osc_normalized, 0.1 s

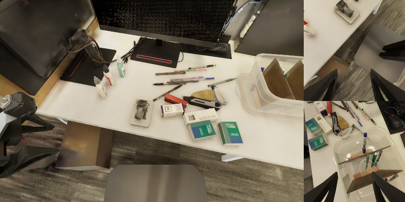R 448 -434 211, 29 53 -80, 89 -45 3, 58. L 292 243 171, 24 -43 -87, -87 -50 0, 56. Base. Camera 219 26 461, 50 0 -87, 0 -100 0

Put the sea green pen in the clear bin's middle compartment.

[-0.006, 0.009, 0.042, 0.004, -0.008, 0.013, -0.20, 0.000, 0.000, 0.000, 0.000, 0.000, 0.000, -0.14, 0.000, 0.000, 0.000]
